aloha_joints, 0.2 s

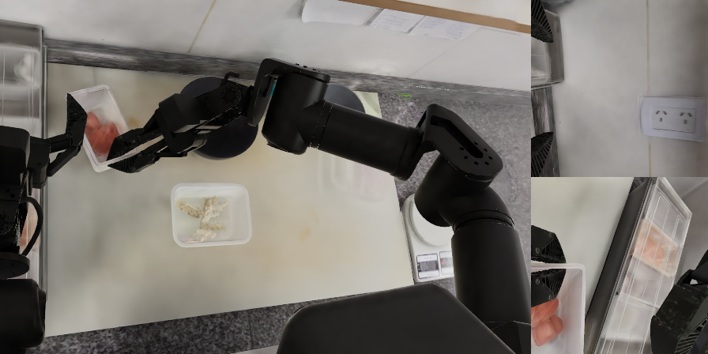R joints -76 -26 100 -84 -40 8 43, 401 102 99, -21 69 -70, 93 35 7, 4. L joints 19 8 5 -138 9 38 -5, 491 223 208, 96 -14 -24, -14 -99 1, 95. Camera 153 204 894, 24 -43 -87, -12 -90 41
[0.334, 0.144, 0.092, -2.404, 0.161, 0.657, -0.095, 1.00, -1.319, -0.459, 1.750, -1.465, -0.690, 0.140, 0.751, 0.04]

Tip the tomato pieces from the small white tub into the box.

[0.334, 0.144, 0.092, -2.404, 0.161, 0.657, -0.095, 1.00, -1.329, -0.489, 1.725, -1.542, -0.787, 0.262, 0.709, 0.00]
